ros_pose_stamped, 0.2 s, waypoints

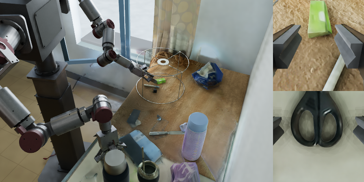R 411 -375 12, 13 -13 -98, -71 -70 0, 82. L 506 269 39, 66 35 -66, 48 -88 1, 42. Camera 650 -1019 1041, -15 75 -65, 98 19 0
right_pose: {position: {x: 0.4108, y: -0.3749, z: 0.0118}, orientation: {x: 0.918, y: -0.386, z: 0.084, w: 0.038}}
right_gripper: {position: 0.0820}
left_pose: {position: {x: 0.5064, y: 0.2685, z: 0.0393}, orientation: {x: -0.882, y: -0.227, z: -0.402, w: 0.096}}
left_gripper: {position: 0.0423}

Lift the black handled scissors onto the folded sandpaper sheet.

right_pose: {position: {x: 0.4279, y: -0.3909, z: 0.0161}, orientation: {x: 0.922, y: -0.379, z: 0.071, w: 0.029}}
right_gripper: {position: 0.0826}
left_pose: {position: {x: 0.4679, y: 0.2359, z: 0.0518}, orientation: {x: -0.896, y: -0.190, z: -0.395, w: 0.067}}
left_gripper: {position: 0.0430}
